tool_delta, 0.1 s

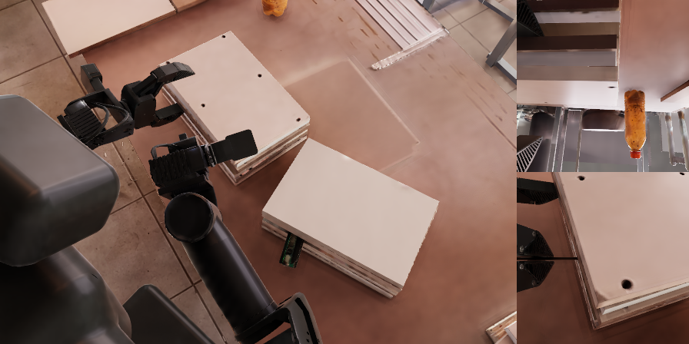R -135 918 477, -5 86 51, 30 50 -81, 4. L -141 872 623, 76 32 57, 26 -95 19, 103. Camera 978, 0 90 43, 100 0 0

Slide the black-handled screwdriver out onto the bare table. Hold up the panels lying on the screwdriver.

R500500500500500500496 L502511499497501501500
